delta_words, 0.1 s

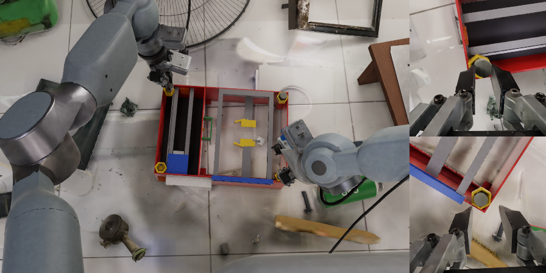R 200 1038 228, -6 99 13, 86 -1 50, 30. L -92 1054 467, 16 98 -9, -20 -5 -98, 17. Camera 1183, 0 96 30, 100 0 0

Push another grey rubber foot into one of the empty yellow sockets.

R right 0 tipaway 0 open 1 L left 4 up 1 away 2 tipaway 0 close 17
